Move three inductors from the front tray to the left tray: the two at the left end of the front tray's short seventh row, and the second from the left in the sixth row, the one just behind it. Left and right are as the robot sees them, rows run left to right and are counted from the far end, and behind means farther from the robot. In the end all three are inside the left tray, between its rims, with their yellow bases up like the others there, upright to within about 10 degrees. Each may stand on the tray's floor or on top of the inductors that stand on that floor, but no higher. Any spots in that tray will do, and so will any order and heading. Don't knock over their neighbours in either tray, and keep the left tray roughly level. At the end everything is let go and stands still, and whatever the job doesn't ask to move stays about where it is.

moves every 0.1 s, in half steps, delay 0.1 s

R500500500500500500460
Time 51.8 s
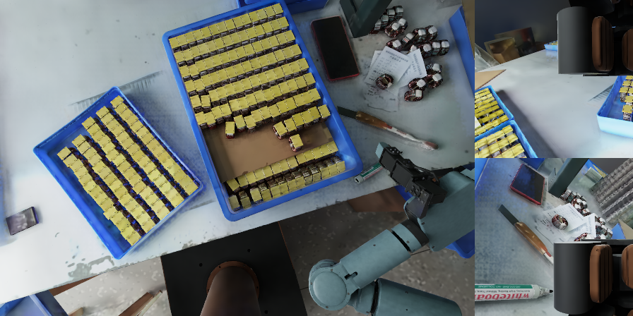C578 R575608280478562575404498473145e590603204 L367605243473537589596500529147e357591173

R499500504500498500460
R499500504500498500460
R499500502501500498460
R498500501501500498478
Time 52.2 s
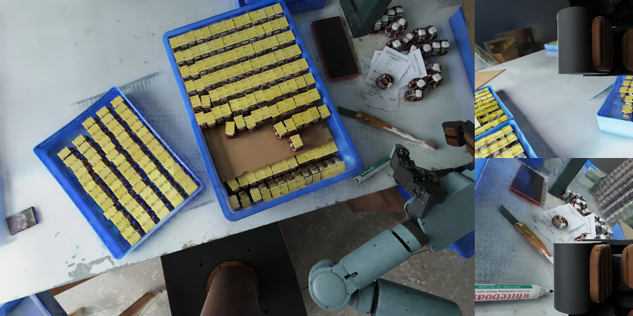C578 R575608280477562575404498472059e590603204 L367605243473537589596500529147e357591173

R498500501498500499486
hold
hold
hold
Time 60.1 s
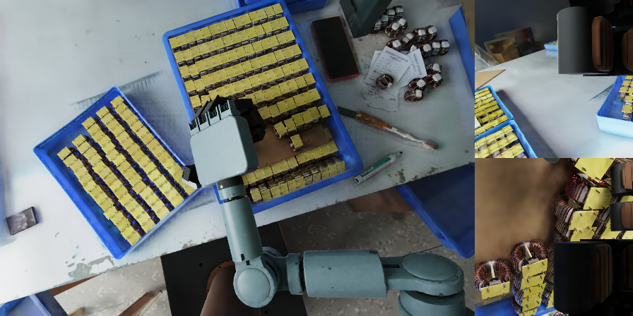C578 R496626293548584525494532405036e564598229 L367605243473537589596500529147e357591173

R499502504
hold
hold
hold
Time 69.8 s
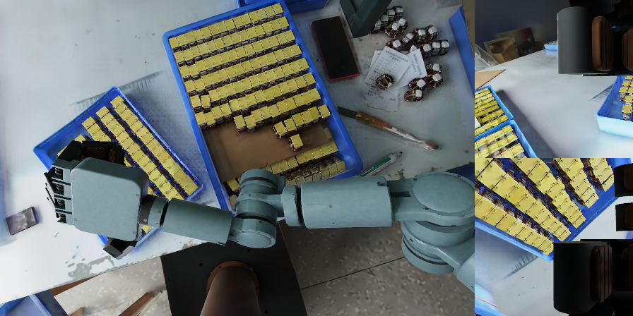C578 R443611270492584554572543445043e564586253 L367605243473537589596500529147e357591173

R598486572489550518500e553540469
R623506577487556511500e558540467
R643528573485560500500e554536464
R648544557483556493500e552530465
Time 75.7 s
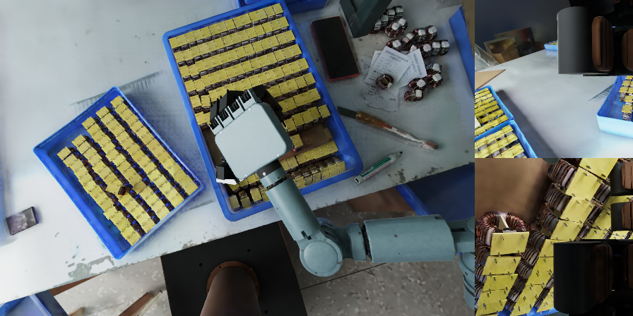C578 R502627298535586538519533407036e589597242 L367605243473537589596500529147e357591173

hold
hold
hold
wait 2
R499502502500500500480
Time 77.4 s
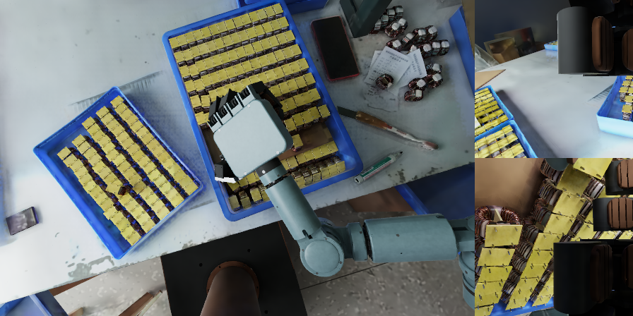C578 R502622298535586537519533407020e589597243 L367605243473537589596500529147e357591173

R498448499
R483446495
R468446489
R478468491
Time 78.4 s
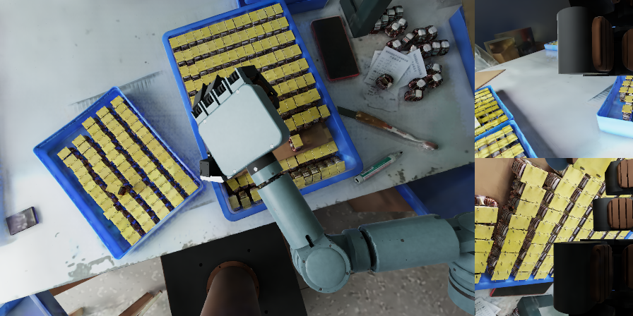C578 R497610297535586537519532407020e585596244 L367605243473537589596500529147e357591173

R468492495504492507500e491496508
R454490493505488510500e486494513
R439486489507484512500e481490515
R430486484509480513500e476488518
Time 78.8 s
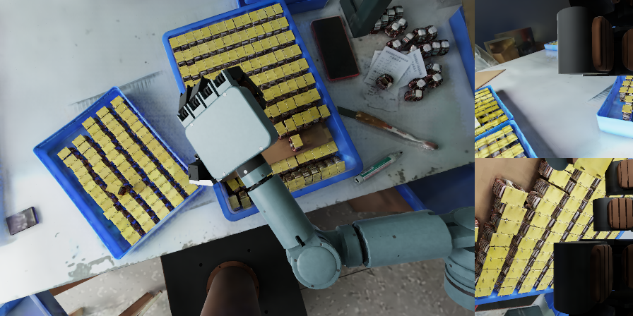C578 R487608295524587543524537410020e582595246 L367605243473537589596500529147e357591173

R423486480509476513500e474486519
R417488476509474511500e469484520
R413490469510470509500e467480522
R414496465508468507500e466478524
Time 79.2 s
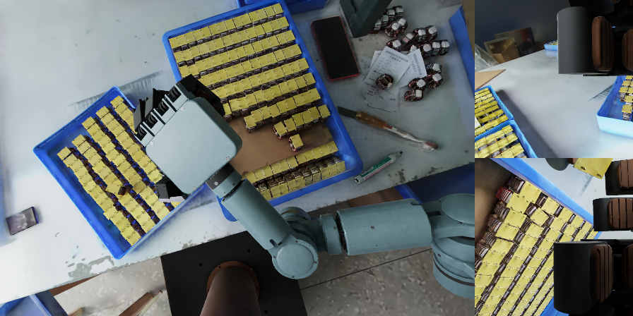C578 R468605289505586551538546420020e575591250 L367605243473537589596500529147e357591173

R417504463507468504500e464476523
R422510461506466502500e463474520
R431518464505466497500e465474519
R440526468504470493500e465472519
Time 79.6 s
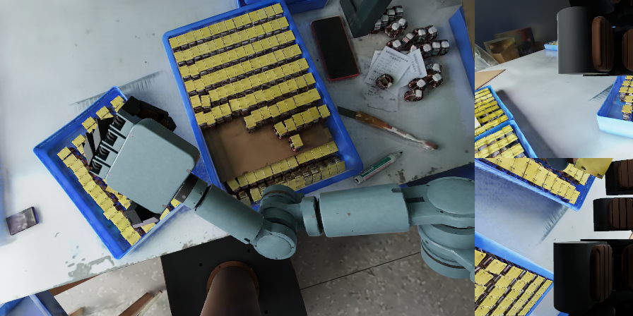C578 R451608280489584552557549434020e568586255 L367605243473537589596500529147e357591173

R449530475505472491500e464470517
R457532481503474488500e466472515
R469536493504480485500e469472512
R475536499504482485500e470474510
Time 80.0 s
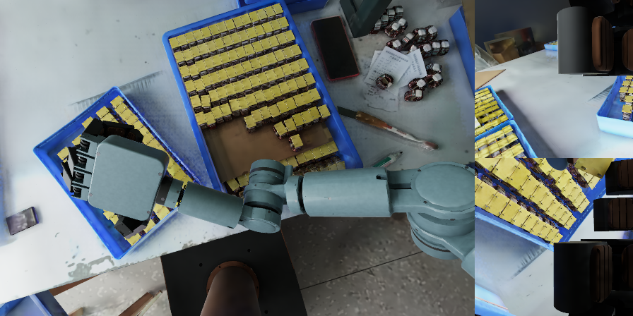C578 R441616275486585551573543448020e561580258 L367605243473537589596500529147e357591173

R482532505502486486500e474476509
R488528511502490486500e477478508
R492522512501492488500e482480505
R496516513503494490500e484484504
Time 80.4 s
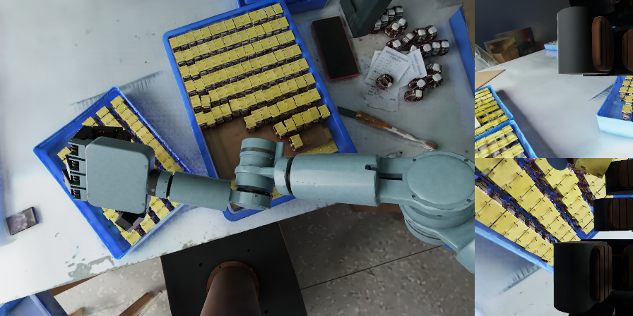C578 R438622276489586550581536454020e556576260 L367605243473537589596500529147e357591173

R497512512502496492500e489490503
R498506508e494494500
Re498498499
hold
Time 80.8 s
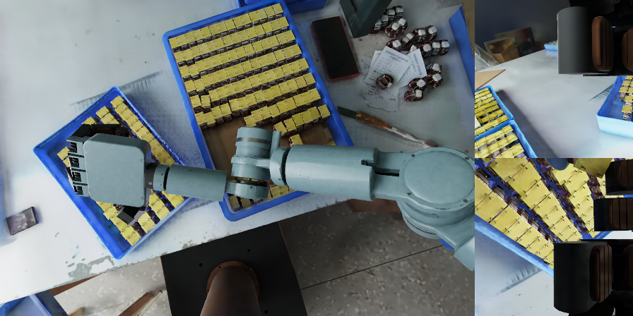C578 R438625277492586550584533457020e554574260 L367605243473537589596500529147e357591173

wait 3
R500502500
R502504501
R501504502
R501504502
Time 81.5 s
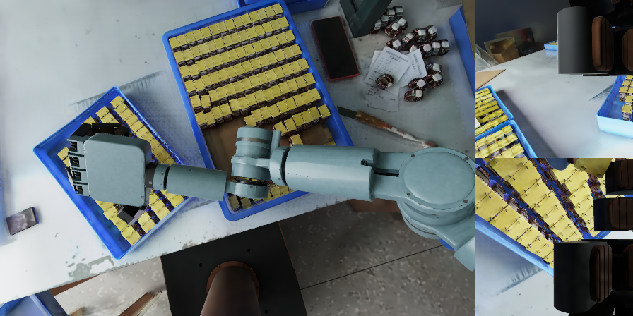C578 R438625278492586550584533457020e554574260 L367605243473537589596500529147e357591173

R501504502
R504504501
R504504501
R501504502
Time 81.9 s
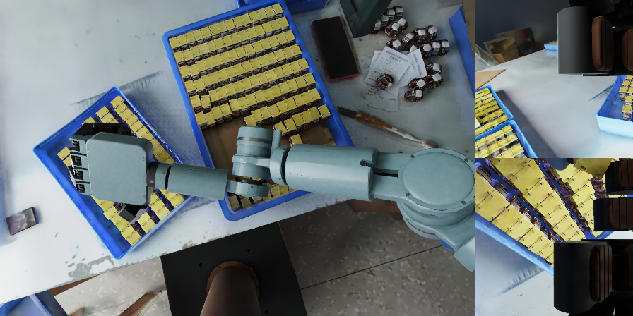C578 R438626278492586550584533457020e554574260 L367605243473537589596500529147e357591173

R501504502
R500504500
R500504500
R500506500
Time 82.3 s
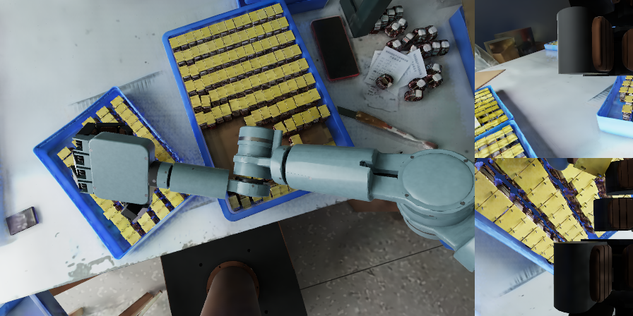C578 R439626278492586550584533457020e554574260 L367605243473537589596500529147e357591173

R500506500
R500504500
R500504500e502510492
R500506500e503512490
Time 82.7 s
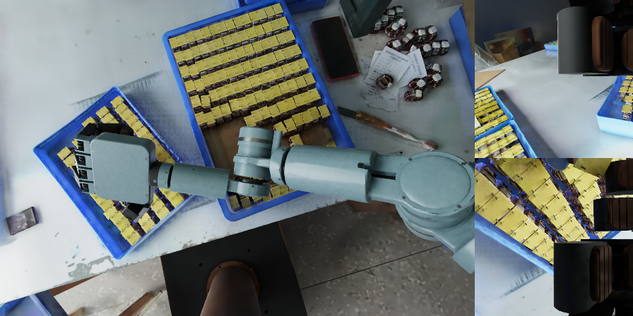C578 R439627278492586551584533457020e553575259 L367605243473537589596500529147e357591173

R501506498
R500500500
R500500500
hold
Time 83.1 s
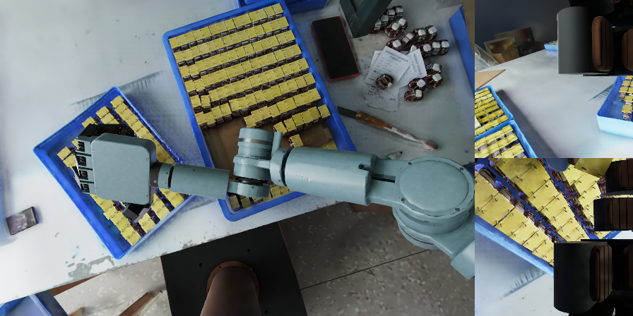C578 R438628278492586550584533457019e554576258 L367605243473537589596500529147e357591173

hold
R500502500500500500511
R500500500500500500511
hold
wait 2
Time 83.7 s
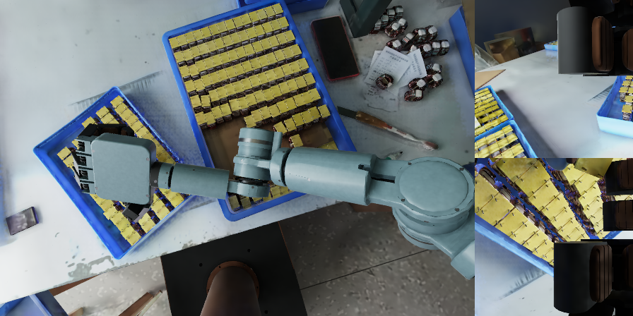C578 R438628278492586550584533457026e554576258 L367605243473537589596500529147e357591173

hold
R501500498500500500509
R502500499500500500509
R504500499500500500515
R504500499500500500512
R502492499500500500505
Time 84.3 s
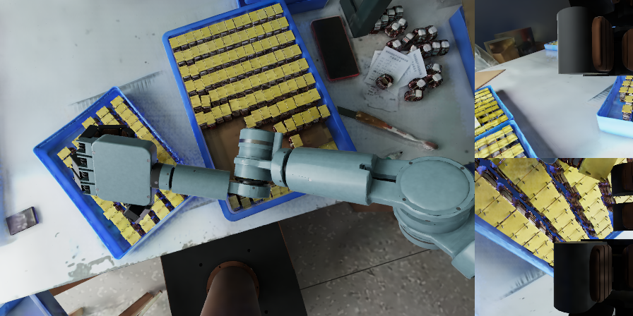C578 R439628278492586550584533457041e554576258 L367605243473537589596500529147e357591173

R501484498
R500468500
R500456500
R500452500
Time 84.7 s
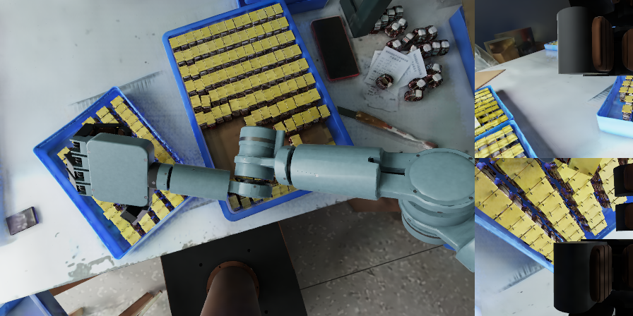C578 R439622278492586551584533457043e557575261 L367605243473537589596500529147e357591173

R500450500
R502472501
R502494501
hold
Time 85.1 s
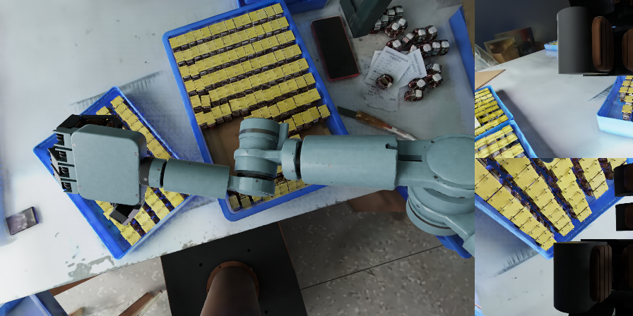C578 R439615278492586551584533457043e560573264 L367605243473537589596500529147e357591173

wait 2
R501496498e502502499
R499488496498502506500e505508497
R502478494498506514500e510514495
R510472495497512518500e515520492
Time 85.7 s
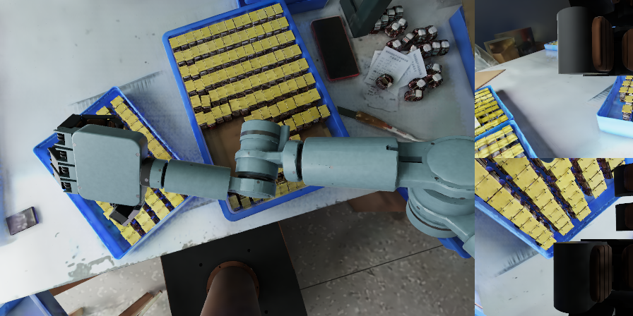C578 R439613278489585551581537455043e561575263 L367605243473537589596500529147e357591173

R516470501494518519500e520524489
R526472512494522519500e523528486
R541478524494528515500e528530483
R555488535491536510500e528532481
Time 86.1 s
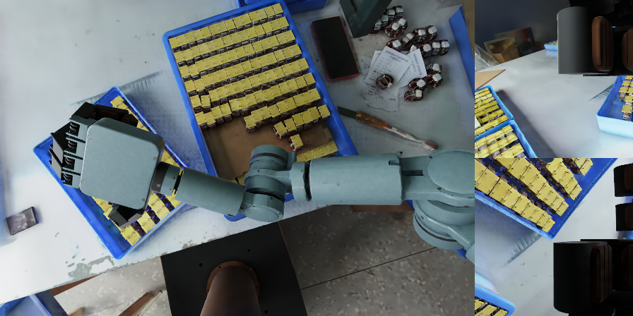C578 R445606281487585551566546441043e565581260 L367605243473537589596500529147e357591173

R567504540490540505500e527530479
R580520540487540501500e529530479
R587534538487540494500e529528479
R589544532487538488500e525524478
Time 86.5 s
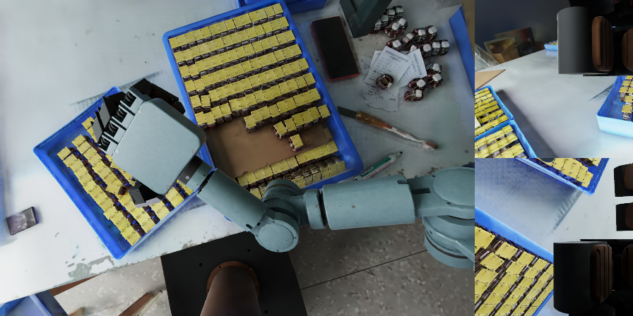C578 R463609291503588547543541420044e571587256 L367605243473537589596500529147e357591173

R583548522488532484500e523520479
R573544513488526484500e518516482
R557534506489520487500e514512487
R531522501493510494500e506506493
